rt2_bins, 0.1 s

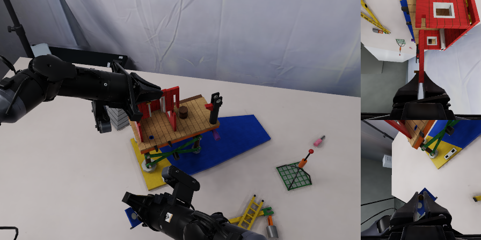R 191 62 138, 37 65 -67, -1 -72 -70, 11. L 389 69 287, 45 -74 -50, 86 52 0, 5. Camera -16 -55 734, 60 10 -79, 16 -99 0

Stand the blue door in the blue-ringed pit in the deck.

0 131 125 130 135 133 116 255 128 128 128 128 128 128 255
